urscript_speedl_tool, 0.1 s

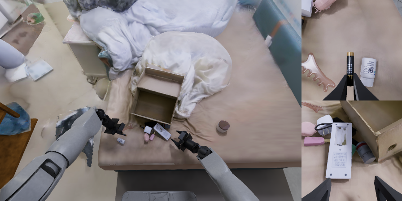R 160 920 319, -65 43 63, 62 -17 76, 59. L -186 910 334, 51 84 -21, -37 -1 -93, 9. Base. Camera 976, 0 84 54, 100 0 0

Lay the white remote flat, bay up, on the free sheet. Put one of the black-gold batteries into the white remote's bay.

speedl(in_tool([-0.071, -0.142, 0.067, 0.16, -0.08, 0.09]), a=5) # right
rq_move(79) # right
speedl(in_tool([0.000, 0.000, 0.000, 0.00, 0.00, 0.00]), a=5) # left
rq_move(255) # left
set_base([0.000, 0.000, 0.00])
